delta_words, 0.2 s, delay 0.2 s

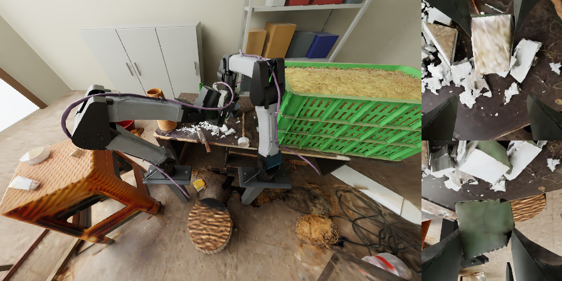R 73 415 556, 0 100 -9, 89 -4 -46, 40. L 30 406 488, 45 52 73, 84 2 -54, 59. Camera 547, -2 76 65, 100 3 0

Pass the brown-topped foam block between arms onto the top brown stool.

R right 0 close 4 L right 6 down 3 away 8 ccw 2 open 1
